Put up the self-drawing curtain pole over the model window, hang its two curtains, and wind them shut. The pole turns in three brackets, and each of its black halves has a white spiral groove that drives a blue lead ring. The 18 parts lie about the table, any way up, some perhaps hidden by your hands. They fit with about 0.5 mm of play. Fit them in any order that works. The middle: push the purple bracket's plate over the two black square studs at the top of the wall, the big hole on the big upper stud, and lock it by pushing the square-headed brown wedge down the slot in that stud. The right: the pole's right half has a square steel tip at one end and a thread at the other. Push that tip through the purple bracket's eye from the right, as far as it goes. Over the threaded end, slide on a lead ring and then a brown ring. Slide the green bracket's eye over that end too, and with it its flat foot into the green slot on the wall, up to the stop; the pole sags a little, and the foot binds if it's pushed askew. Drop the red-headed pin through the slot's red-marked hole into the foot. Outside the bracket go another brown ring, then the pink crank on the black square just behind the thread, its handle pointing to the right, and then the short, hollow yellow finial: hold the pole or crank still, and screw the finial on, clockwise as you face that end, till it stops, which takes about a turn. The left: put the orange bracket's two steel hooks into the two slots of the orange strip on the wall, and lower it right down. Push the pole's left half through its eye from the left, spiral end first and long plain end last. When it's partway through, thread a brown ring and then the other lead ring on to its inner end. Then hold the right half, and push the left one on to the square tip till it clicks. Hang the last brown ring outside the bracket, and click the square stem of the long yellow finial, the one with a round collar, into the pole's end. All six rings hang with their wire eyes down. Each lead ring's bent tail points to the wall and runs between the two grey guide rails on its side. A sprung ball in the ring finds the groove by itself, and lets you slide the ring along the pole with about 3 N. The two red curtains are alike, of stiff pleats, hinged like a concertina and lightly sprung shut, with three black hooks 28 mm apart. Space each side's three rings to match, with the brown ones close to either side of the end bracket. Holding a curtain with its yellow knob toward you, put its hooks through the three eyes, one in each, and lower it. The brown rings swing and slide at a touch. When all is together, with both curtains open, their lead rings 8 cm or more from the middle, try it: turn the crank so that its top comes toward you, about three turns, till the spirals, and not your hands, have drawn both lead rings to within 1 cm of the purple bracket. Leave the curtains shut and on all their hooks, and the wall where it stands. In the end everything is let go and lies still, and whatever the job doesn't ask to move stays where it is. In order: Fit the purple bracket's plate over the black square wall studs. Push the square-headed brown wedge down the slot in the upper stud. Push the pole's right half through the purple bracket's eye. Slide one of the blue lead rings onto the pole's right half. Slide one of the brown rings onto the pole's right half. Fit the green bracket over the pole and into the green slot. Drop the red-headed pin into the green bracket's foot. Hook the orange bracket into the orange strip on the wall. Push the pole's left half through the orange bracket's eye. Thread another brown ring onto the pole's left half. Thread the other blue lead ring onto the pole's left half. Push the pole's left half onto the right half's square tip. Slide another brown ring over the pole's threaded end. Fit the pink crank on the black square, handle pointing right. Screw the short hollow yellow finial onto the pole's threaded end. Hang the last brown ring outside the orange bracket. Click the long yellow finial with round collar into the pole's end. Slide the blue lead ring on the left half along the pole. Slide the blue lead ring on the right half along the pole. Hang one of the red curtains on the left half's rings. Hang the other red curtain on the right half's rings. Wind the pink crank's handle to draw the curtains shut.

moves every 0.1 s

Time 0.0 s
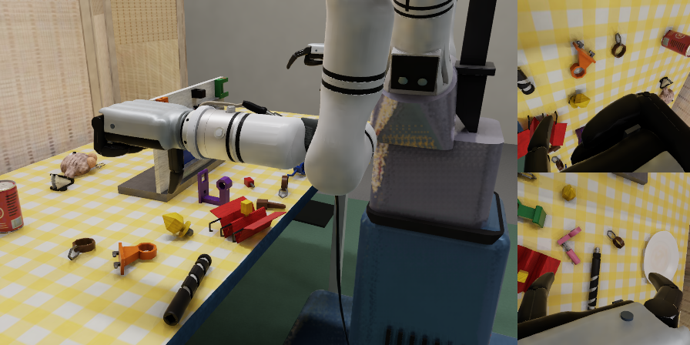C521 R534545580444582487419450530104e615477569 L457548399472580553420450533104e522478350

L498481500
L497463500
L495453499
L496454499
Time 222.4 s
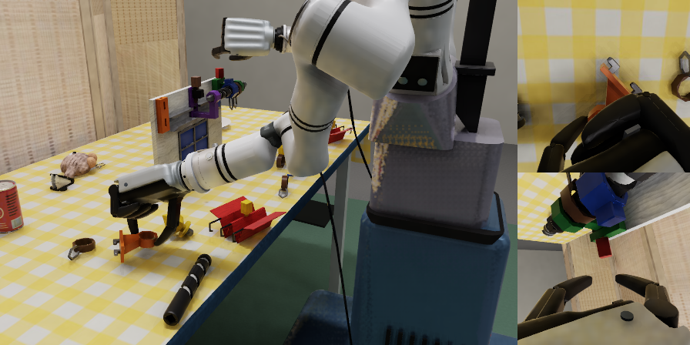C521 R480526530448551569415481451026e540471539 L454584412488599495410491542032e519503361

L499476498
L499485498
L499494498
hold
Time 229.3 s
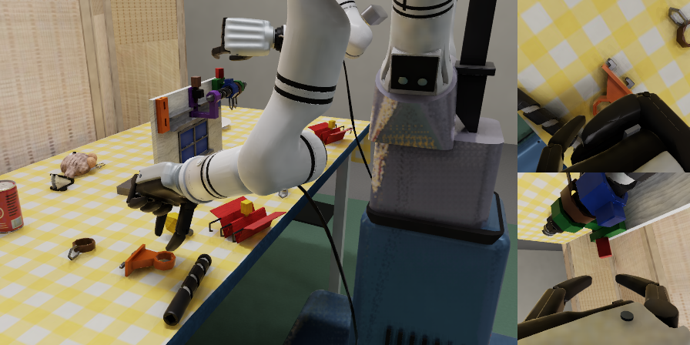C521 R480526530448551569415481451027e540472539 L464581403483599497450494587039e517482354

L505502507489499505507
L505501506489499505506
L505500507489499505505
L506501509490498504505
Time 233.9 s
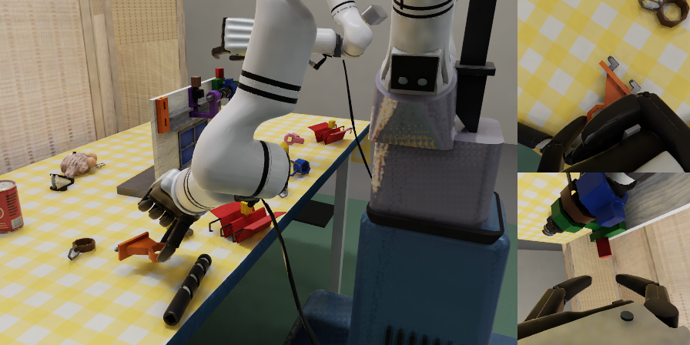C521 R480526530448551569415481451027e540472539 L463584400467594487488509599033e510483359

L499501500498511501490
L501501502500504500490
L501500502
hold
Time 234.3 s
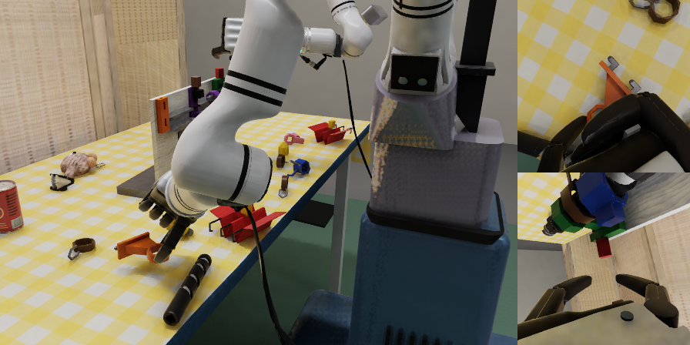C521 R480526530448551569415481451027e540472539 L462585400466593488494510599033e509484360

hold
L501501502
L501501502
L501500501
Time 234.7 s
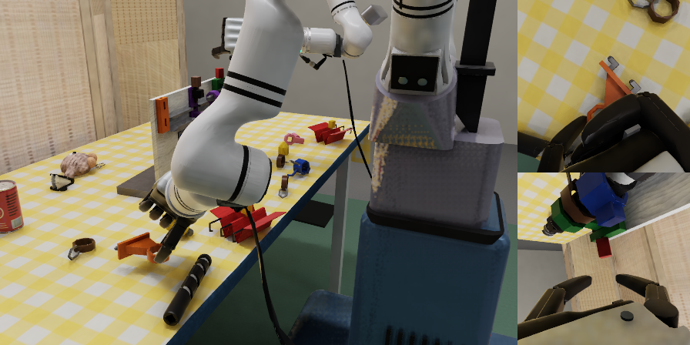C521 R480526530448551569415481451027e540472539 L462585400466593489494510599033e509484360

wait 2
L501504501
L501508501500500501490
L502508501
L501507500501499500490
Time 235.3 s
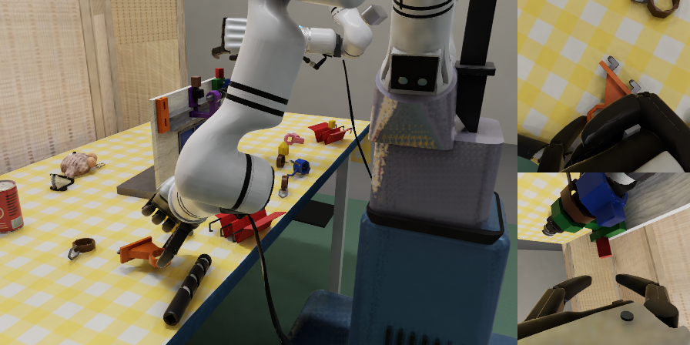C521 R480526530448551569415481451027e540472539 L463587401466593489494510599033e509487361

L500507500
L500507501
L500506501
L500505500
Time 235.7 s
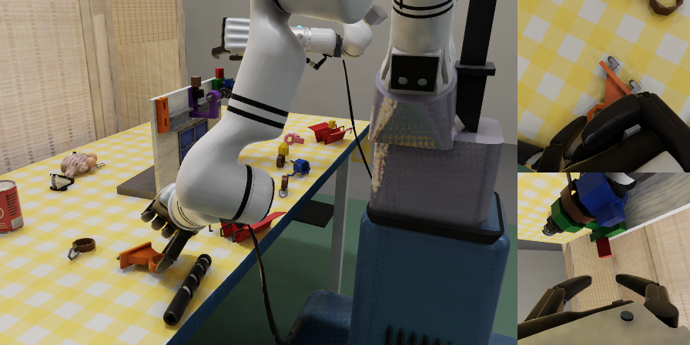C521 R480526530448551569415481451027e540472539 L462590401465593489494509599033e510489362

L501503500
L501502499
hold
hold
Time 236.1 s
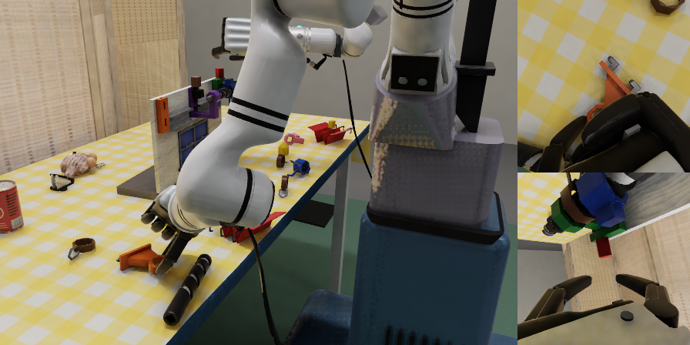C521 R480526530448551569415481451027e540472539 L462590401465593489494509599033e510490362

hold
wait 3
L501500500500499501514
L500500500500499501507
hold
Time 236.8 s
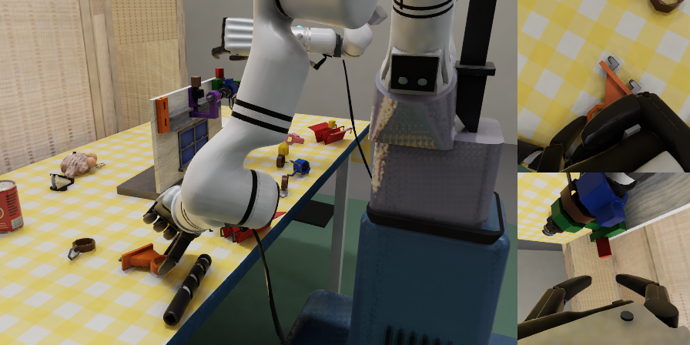C521 R480526530448551569415481451027e540472539 L463590401465593489493509599033e510490361

hold
hold
hold
L499499499500500500512
L500498500500500500512
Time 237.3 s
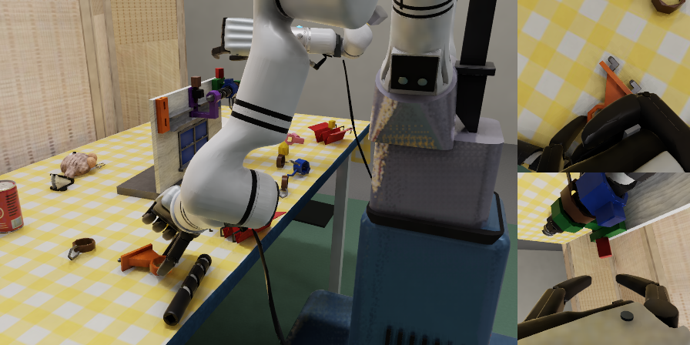C521 R480526530448551569415481451027e540472539 L463590401465593489493509599037e510490361

L500498500500500500507
hold
L502494501
L504489502
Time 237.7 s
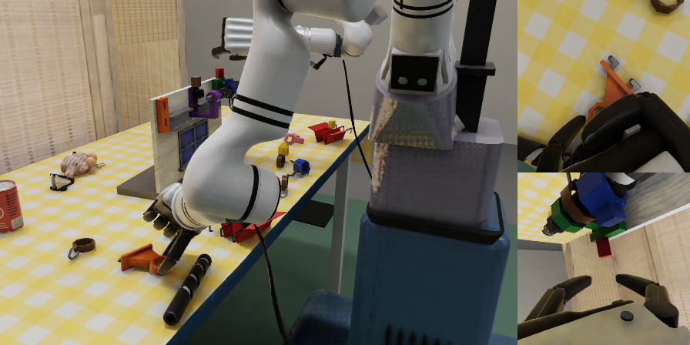C521 R480526530448551569415481451027e540472539 L464589401465593489493509599038e510488360

L507478503
L510470503
L506480501
L501494499
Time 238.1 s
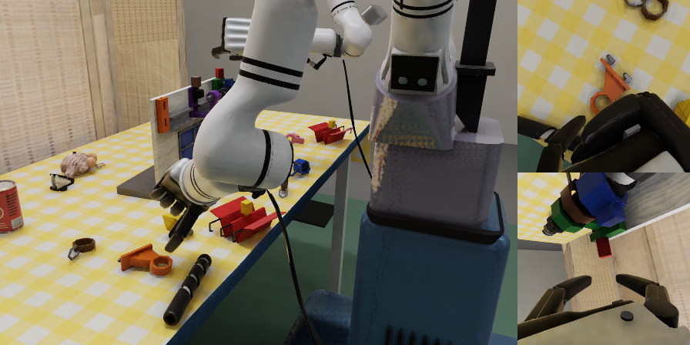C521 R480526530448551569415481451027e540472539 L466581402465593489493509599038e510479358

hold
hold
hold
L501500499501504500508
L501501497501507500508
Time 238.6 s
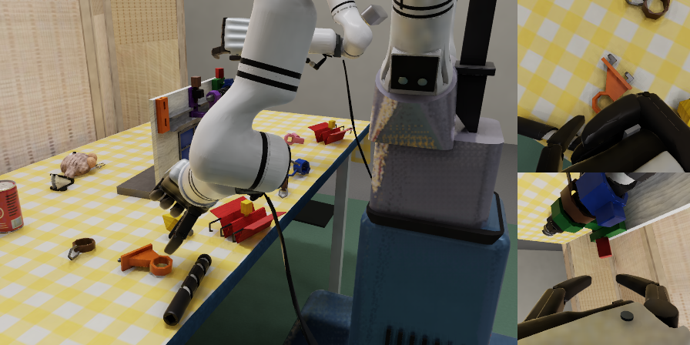C521 R480526530448551569415481451027e540472539 L466581401465593491495508600041e510480358

L501501499501505500506
L501500502
L501500502
hold
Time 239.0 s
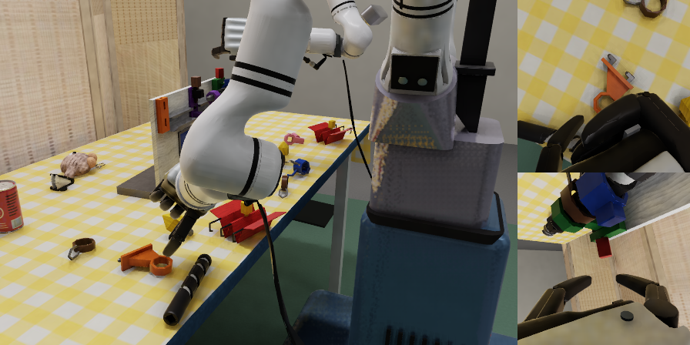C521 R480526530448551569415481451027e540472539 L466581401465593492498508600043e510481359

hold
L501500502
hold
hold
hold
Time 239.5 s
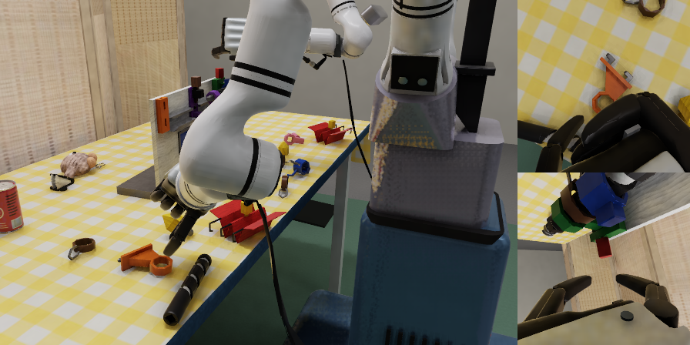C521 R480526530448551569415481451027e540472539 L466581401465593492498507600043e510482359

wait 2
L497508499
L494515498
L494518499
L495517500
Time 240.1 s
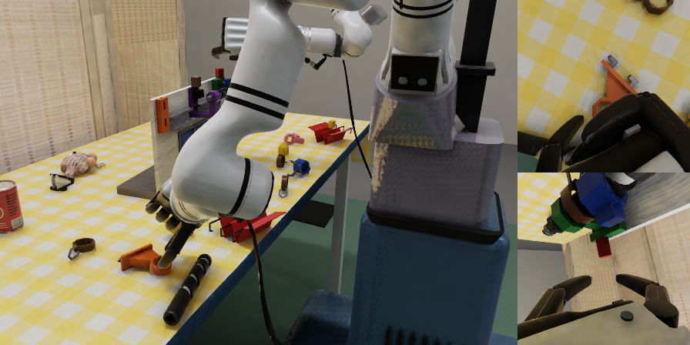C521 R480526530448551569415481451027e540472539 L464586400465593492498508600043e510488361

L496514500
L497510500
L498506500500501500490
L499504500500501500490
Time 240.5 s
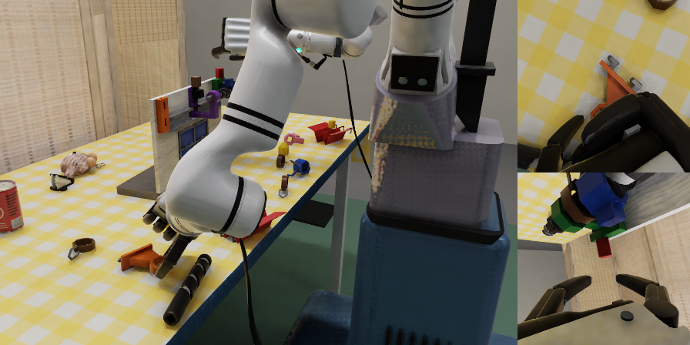C521 R480526530448551569415481451027e540472539 L463590400465593493499508600041e510493363

L500502501500500500462
L500500501500500500465
L500500500500500500473
L500500499499500500473
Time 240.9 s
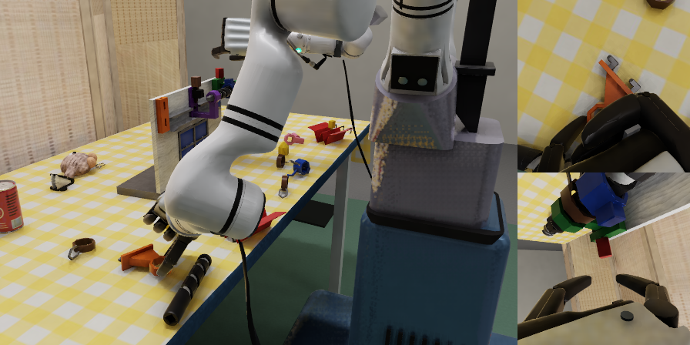C521 R480526530448551569415481451027e540472539 L463590400465594493499507600033e510493363

L500500499499500500473
L499497499
L499493499
L499485499
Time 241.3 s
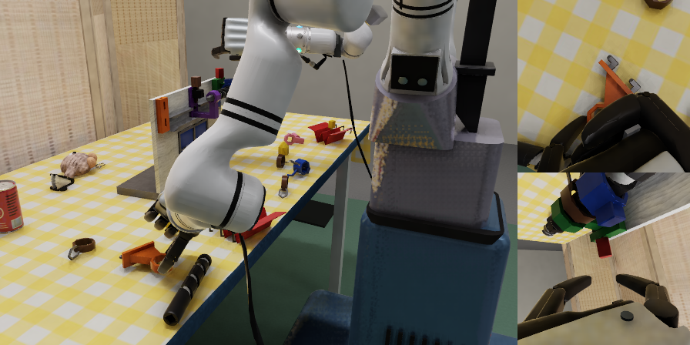C521 R480526530448551569415481451027e540472539 L464588401466594493500508600033e509490362

L498479498
L497476498
L497475498
L497484498
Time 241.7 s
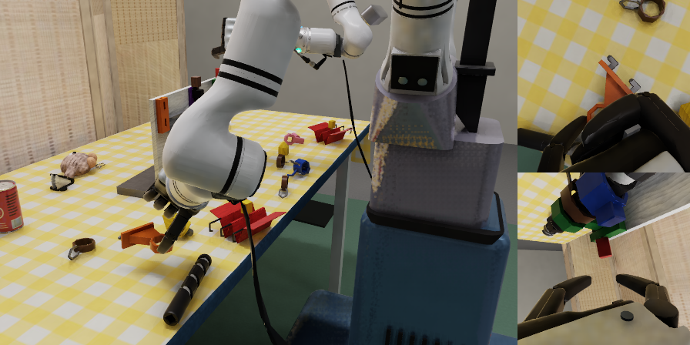C521 R480526530448551569415481451027e540472539 L464580400466594492500508600033e508482360

L496494498
L498499499
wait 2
L498503501501493501490
L498506503501486501490
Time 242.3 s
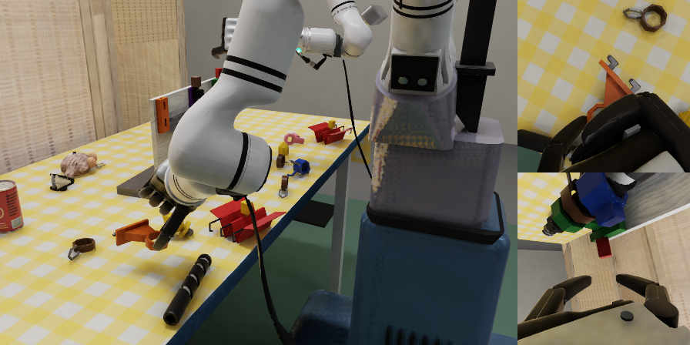C521 R480526530448551569415481451027e540472539 L462580401464593491493507599033e509481359

L502509503501483500490
L502508502501483500490
L503508502501483499490
L503507504501483498490
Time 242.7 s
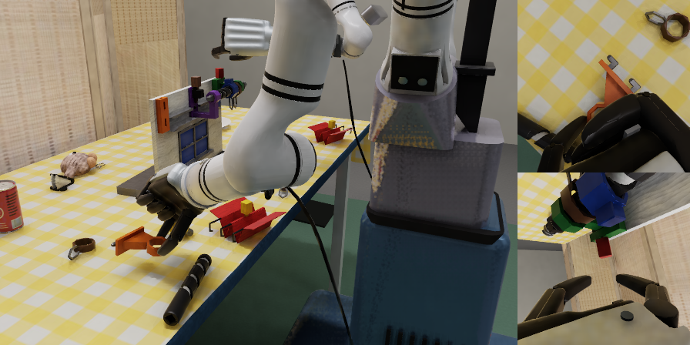C521 R480526530448551569415481451027e540472539 L462583402466592482470507595033e515482355

L503506506501483498490
L503505506501484498490
L505505506501484497490
L505504506500483497490
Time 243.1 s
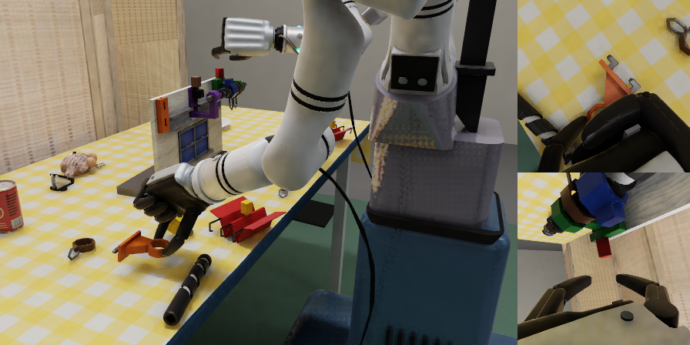C521 R480526530448551569415481451027e540472539 L462584403471592474449509586033e520486352

L505503506501489498490
L504502505503496498490
hold
hold
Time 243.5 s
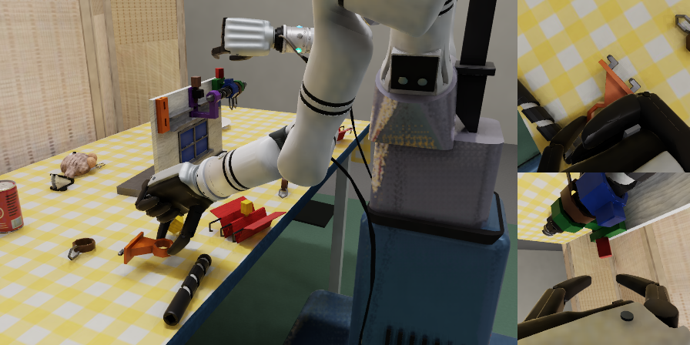C521 R480526530448551569415481451027e540472539 L463585405475593474444508583033e522489352

hold
hold
L500504499
L501508499499501499490
L502508500
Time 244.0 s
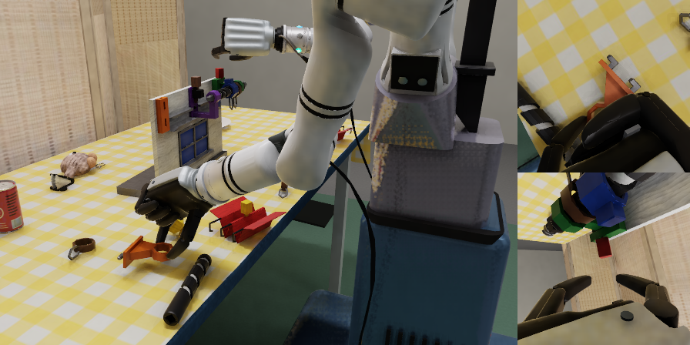C521 R480526530448551569415481451027e540472539 L463586404475593473444509583033e522490352

L501507501
L501507502
L501506502
L500505502
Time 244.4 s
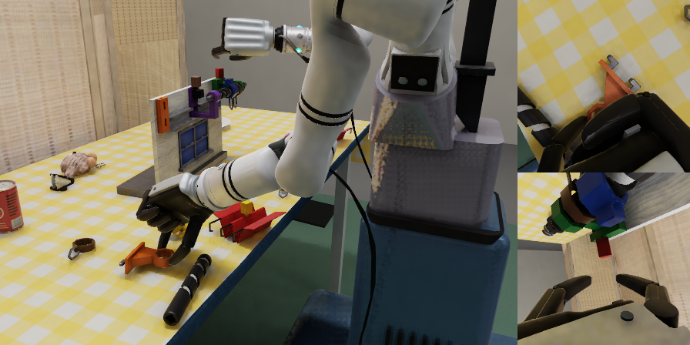C521 R480526530448551569415481451028e540472539 L463589404475593473445510583033e522492353

L500505501
L500503501
L500501502
hold
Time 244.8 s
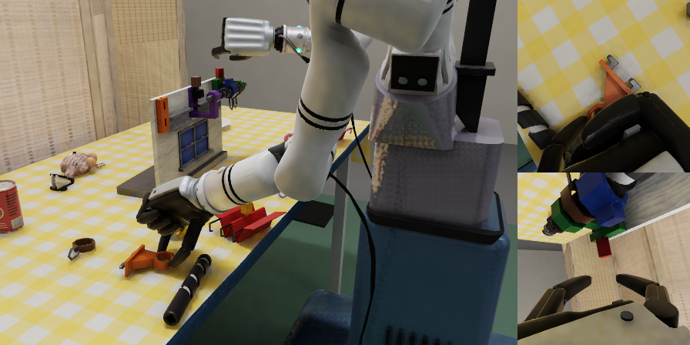C521 R480526530448551569415481451028e540472539 L463590404475593473445510583033e522492353

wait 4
L500500500500500500514
L500500500500500500507
hold
hold
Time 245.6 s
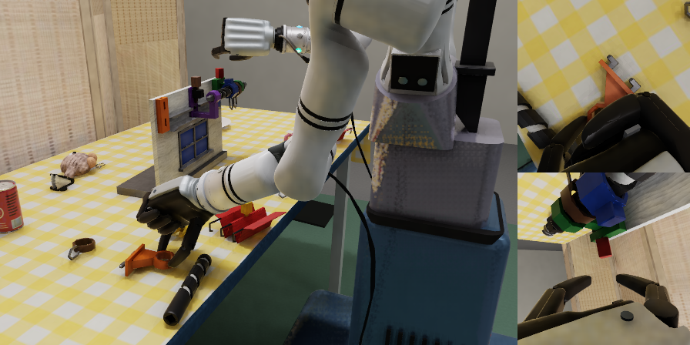C521 R480526530448551569415481451028e540472539 L463590404475593473445509583033e522493353

hold
hold
L500499500500500500512
L501499500500500500512
L501499500500500500507
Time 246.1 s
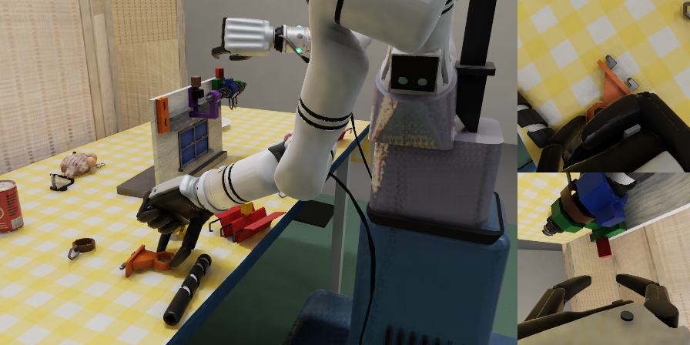C521 R480526530448551569415481451028e540472539 L463590405475593473445509583038e522492353

hold
L502494501
L503489502
L506479505
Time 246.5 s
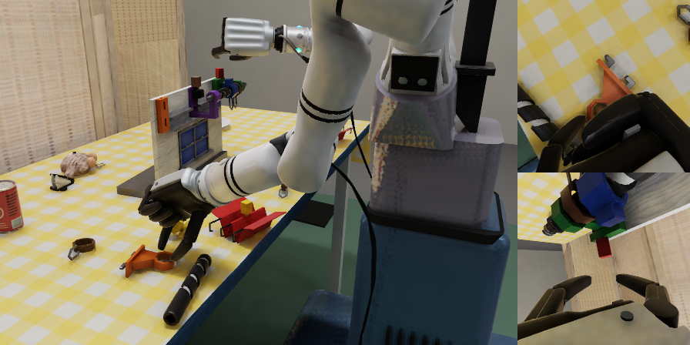C521 R480526530448551569415481451028e540472539 L464586406475593473445509583038e522490353

L508472507
L506481505
L502494500
L500500498
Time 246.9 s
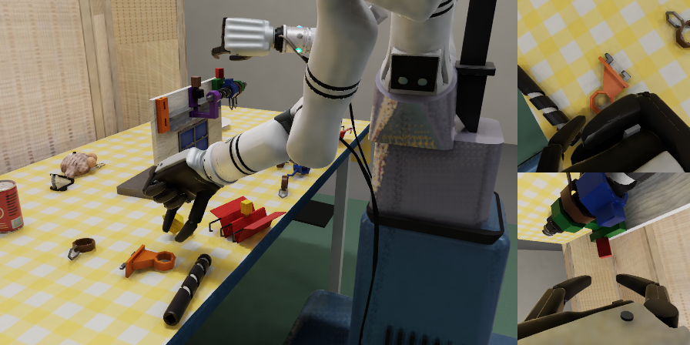C521 R480526530448551569415481451028e540472539 L466580408475593473445509583038e523486351

hold
hold
L500502497501501500508
L500503496502502500508
L501503495500502501506
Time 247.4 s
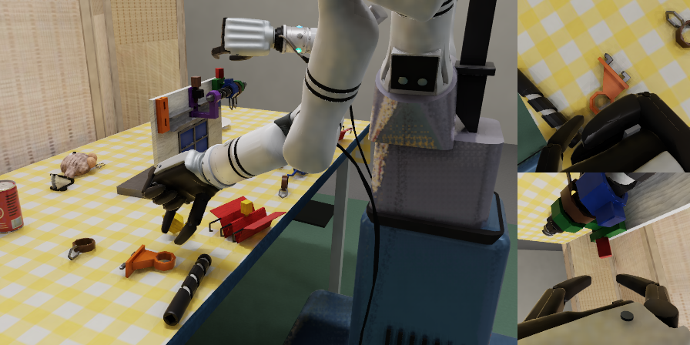C521 R480526530448551569415481451028e540472539 L466581407475594475446507584042e523486351

L501502497
hold
hold
hold
L499508498
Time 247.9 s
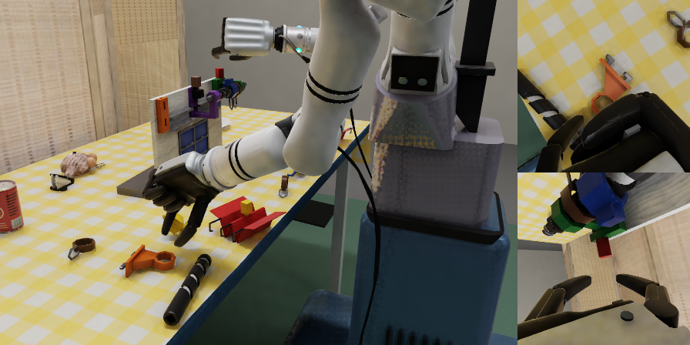C521 R480526530448551569415481451028e540472539 L466581406474593475446507584043e523487351

L497515496
L496518496
L495516497
L496513498
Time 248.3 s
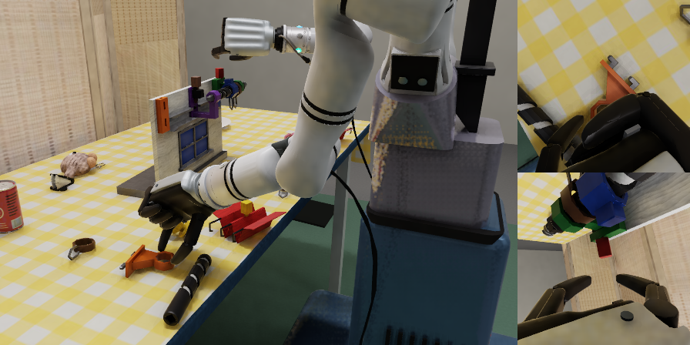C521 R480526530448551569415481451028e540472539 L464588404474593475446508584043e523491352

L497510498
L499506500500500500490
L499503500500500500490
L499501501500500500462
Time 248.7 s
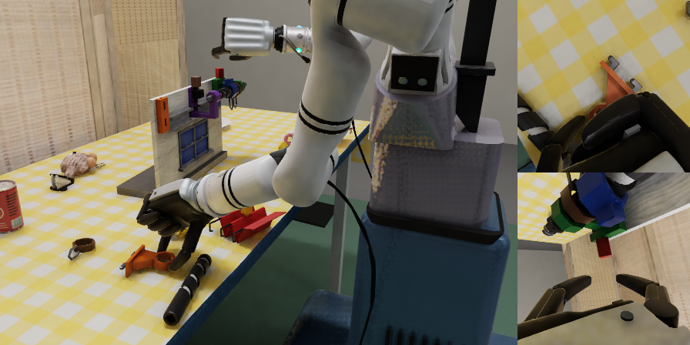C521 R480526530448551569415481451028e540472539 L464590404474593475446508584036e522493353

L499500500500500500465
L500500501500500500473
L500500501500500500473
L500500501500500500473
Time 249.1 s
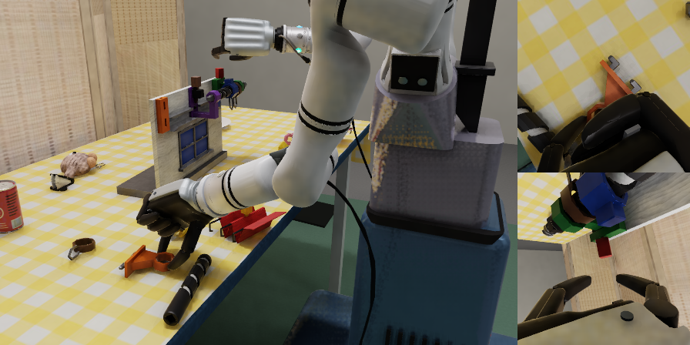C521 R480526530448551569415481451028e540472539 L463590404474593475446508584033e522493353

L500496501
L500493501
L500485499
L500480498
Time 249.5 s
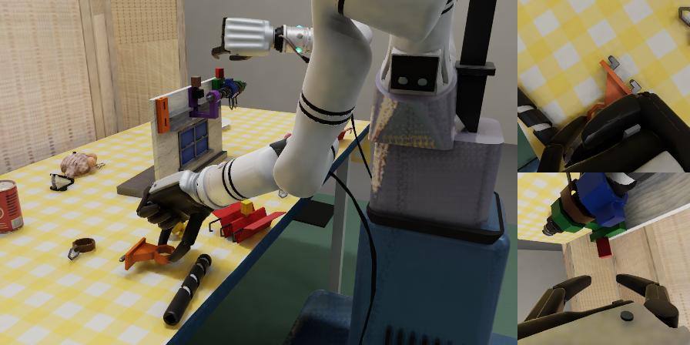C521 R480526530448551569415481451028e540472539 L464586404474593475446508584033e522490352

L499477499
L500476499
L500486499
L500496498
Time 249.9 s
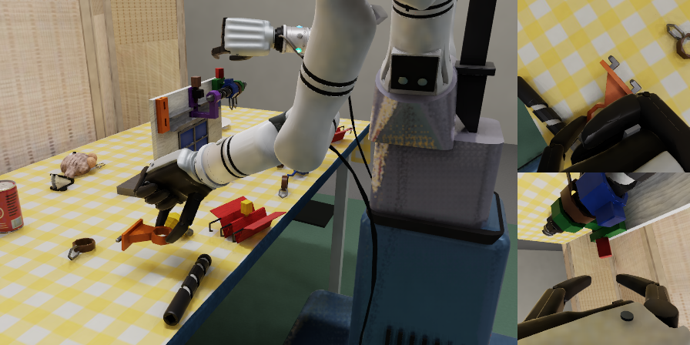C521 R480526530448551569415481451028e540472539 L463579404474593475446507584033e522483350

hold
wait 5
L500504498500508500490
L499508497500514501490
L496505494497511503490
